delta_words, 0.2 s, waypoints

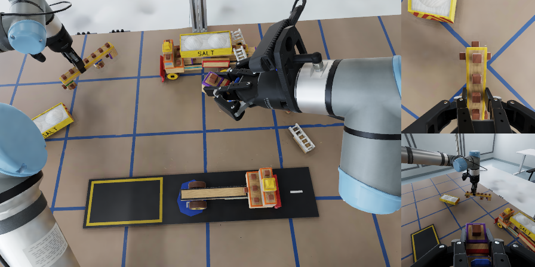R 4 418 283, -75 52 41, 49 2 87, 32. L -476 727 584, 1 100 0, -71 1 70, 32. Camera 807, -5 92 40, 100 6 0

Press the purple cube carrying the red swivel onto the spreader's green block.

R right 7 up 15 near 29 tipaway 4 tipleft 4 close 31 L right 0 close 32
